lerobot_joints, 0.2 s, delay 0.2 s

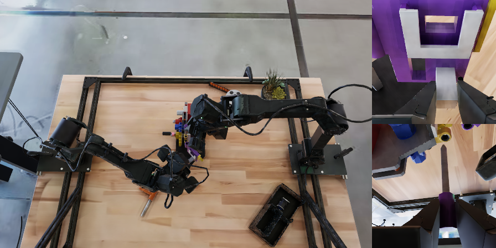R joints -2 102 95 -45 8 -171, 44 14 233, 16 60 -79, -97 25 -1, 11. L joints -20 112 62 0 -49 -41, -29 4 84, 56 -65 -51, -76 -65 -2, 14. Camera -300 14 1030, 41 1 -91, 1 -100 0
{"right_j1.pos": -1.9, "right_j2.pos": 101.8, "right_j3.pos": 94.9, "right_j4.pos": -45.2, "right_j5.pos": 8.5, "right_j6.pos": -170.7, "right_grip.pos": 14, "left_j1.pos": -20.1, "left_j2.pos": 112.1, "left_j3.pos": 61.5, "left_j4.pos": 0.2, "left_j5.pos": -49.1, "left_j6.pos": -41.4, "left_grip.pos": 17}

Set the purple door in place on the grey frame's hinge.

{"right_j1.pos": -1.9, "right_j2.pos": 101.8, "right_j3.pos": 94.9, "right_j4.pos": -45.2, "right_j5.pos": 8.5, "right_j6.pos": -170.7, "right_grip.pos": 0, "left_j1.pos": -19.5, "left_j2.pos": 112.7, "left_j3.pos": 61.7, "left_j4.pos": 1.0, "left_j5.pos": -48.9, "left_j6.pos": -42.5, "left_grip.pos": 0}
